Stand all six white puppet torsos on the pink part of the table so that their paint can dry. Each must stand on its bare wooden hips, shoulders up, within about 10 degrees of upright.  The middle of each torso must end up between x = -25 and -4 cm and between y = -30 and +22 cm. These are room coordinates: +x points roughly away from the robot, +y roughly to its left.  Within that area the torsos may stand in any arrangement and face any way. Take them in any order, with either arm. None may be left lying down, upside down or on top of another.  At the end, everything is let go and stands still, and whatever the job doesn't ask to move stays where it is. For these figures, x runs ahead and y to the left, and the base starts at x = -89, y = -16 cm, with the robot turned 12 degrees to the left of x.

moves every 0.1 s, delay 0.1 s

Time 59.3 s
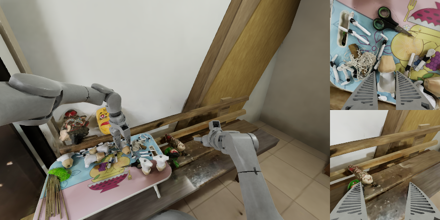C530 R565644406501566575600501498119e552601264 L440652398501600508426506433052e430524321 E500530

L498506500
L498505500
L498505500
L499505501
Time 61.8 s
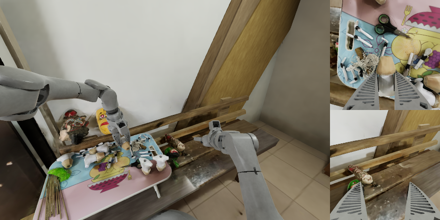C530 R565644406501566575600501498119e552601264 L441645397510599511422515439043e421518317 E500530

L508482471512514476500
L508488468513512476500
L508491469512510477500
L509495470511508479500
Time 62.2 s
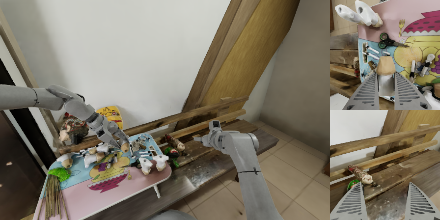C530 R565644406501566575600501498119e552601264 L446639387544587523422550461043e399517302 E500530

L508499472511506481500e476520471
L508500473511505481500
L507503471511504481500
L508502473513503481500
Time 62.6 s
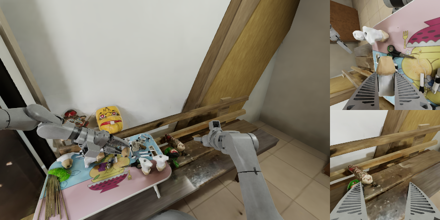C530 R565644406501566575600501498119e552601263 L450636377569565531437575480043e390524292 E500530

L509502474515502480500
L510503471518499480500
L509506468520496481500
L509507468520492486500
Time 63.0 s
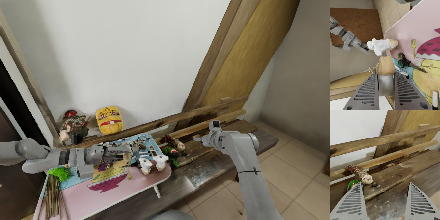C530 R565644406501566575600501498119e552601263 L455634367584533543463593503043e387535286 E500530

L509508470519490490500
L509505474518488495500
L509506477517486500500
L508503481516485504500
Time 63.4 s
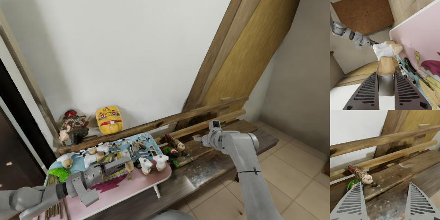C530 R565644406501566575600501498119e552601263 L458635357579508560471592525043e387548279 E500530

L506503484515486507500
L504503488515486511500
L505503490515486513500
L506501490515486516500e509529489
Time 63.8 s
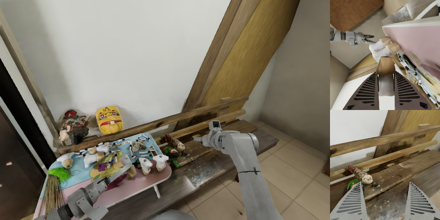C530 R565644406501566575600501498119e552601263 L460636352565501576454580538042e388557274 E500530

L507502491514486518500e513533490
L503503491511488515500
L502501495509491513500
L501500501509493513500
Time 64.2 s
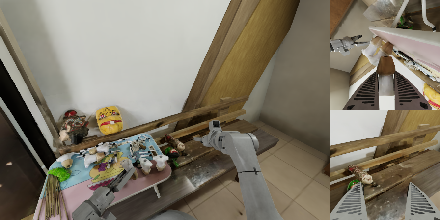C530 R565644405501566575600501498119e552601263 L462637349551500586430558542042e393568271 E500530

L499502500507493512500
L497511493504494512500
L498509495505494512500
L498507499506494514500
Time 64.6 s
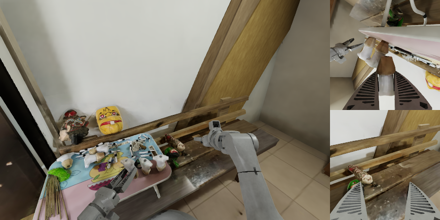C530 R565644405501566575600501498119e552601263 L463636349544498590418539541042e395574266 E500530

L498508500506494515500e499507481
L497511500505494516500e499506478
L498519493503494516500
L499517495503495514500
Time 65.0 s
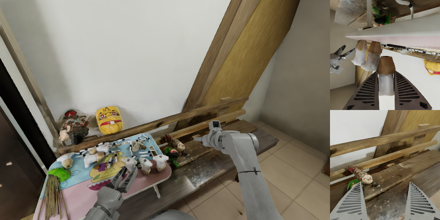C530 R565644405501566575600501498119e552601263 L463637350537497593409516537042e395576261 E500530

L499514499503496512500
L499509500502497508500
L499506500501498505500
L499502500
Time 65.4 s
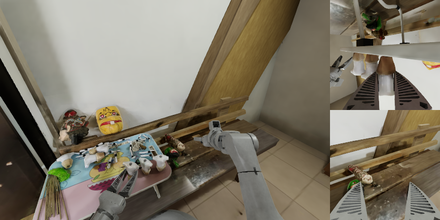C530 R565644405501566575600501498119e552601263 L463642350533499594406500533042e396578259 E500530

hold
hold
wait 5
L499502501499500498500
L499504501499500496500
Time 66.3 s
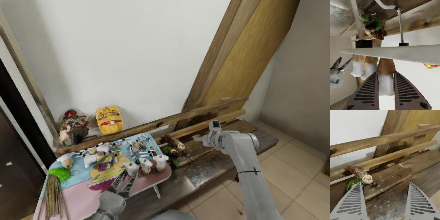C530 R565644405501566575600501498119e552601263 L463643350533499595405499533042e396579258 E500530

L499505501499500495500
L500503501499500496500
L500502501
L500502501
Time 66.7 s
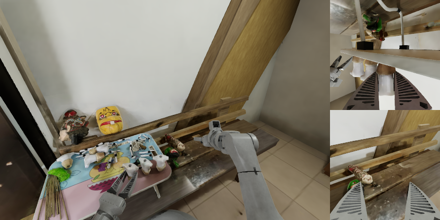C530 R565644405501566575600501498119e552601263 L462644349533499595406504533042e398580258 E500530

L500503501
L500503501e502504494
L500503501e502504493
L500507497
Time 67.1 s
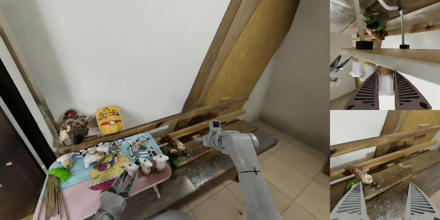C530 R565644405501566575600501498119e552601263 L463645350533498594406505533042e399581258 E500530

L499506499
L500500500
hold
hold
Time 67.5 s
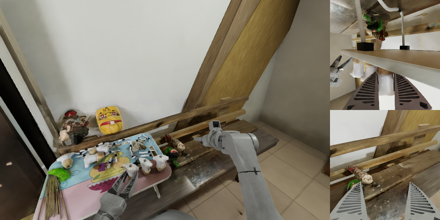C530 R565644405501566575600501498119e552601263 L463645350533499594406505533042e399582257 E500530

hold
L500501500501500500524
L500501500501500500524
L500500500500500499514
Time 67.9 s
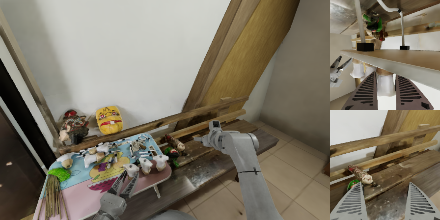C530 R565644405501566575600501498119e552601263 L463646350533498595406505533063e399582257 E500530

hold
hold
hold
hold
